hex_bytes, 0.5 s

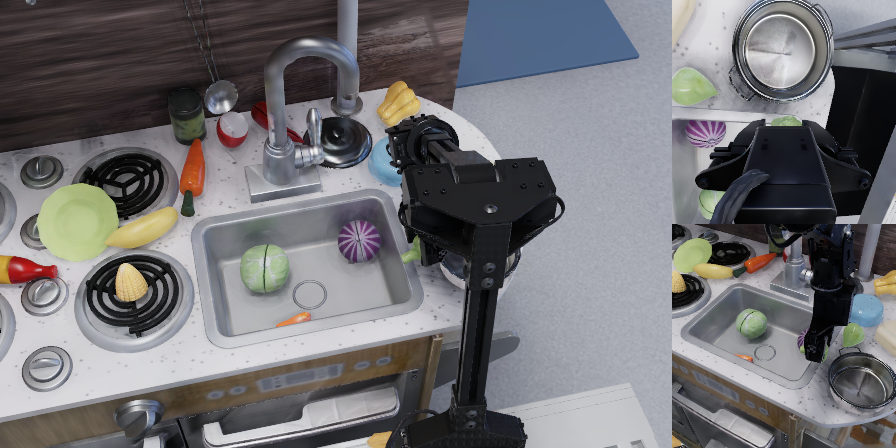R 101 795 563, 12 98 -14, 35 -17 -92, 34. Camera 862, 0 80 60, 100 0 0

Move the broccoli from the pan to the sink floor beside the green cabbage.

4B472088683181D5BB762
